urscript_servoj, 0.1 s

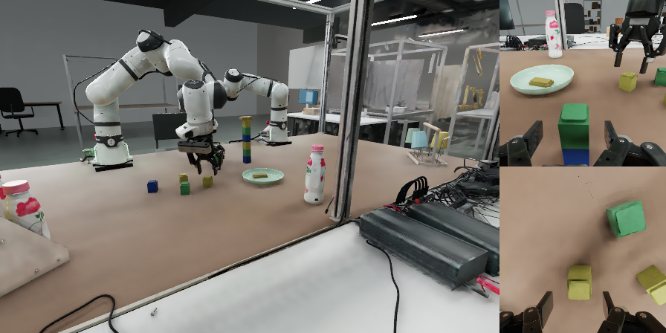R joints -104 -49 122 -108 62 115 33, 513 -230 60, -16 15 -98, -70 -72 0, 64. L joints 54 -75 -126 -96 32 141 -124, 321 -106 56, 95 0 -30, 0 -100 0, 76. Camera 1441 -610 386, -81 51 -29, 53 85 0
servoj([-1.8107, -0.8559, 2.1297, -1.8895, 1.0766, 2.0059, 0.5694]) # right
rq_move(71) # right
servoj([0.9511, -1.3053, -2.1928, -1.6804, 0.5516, 2.4640, -2.1690]) # left
rq_move(34) # left

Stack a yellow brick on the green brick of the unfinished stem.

servoj([-1.8263, -0.8924, 2.1535, -1.8865, 1.1107, 2.0262, 0.5530]) # right
rq_move(70) # right
servoj([0.9553, -1.3073, -2.1941, -1.6689, 0.5494, 2.4553, -2.1643]) # left
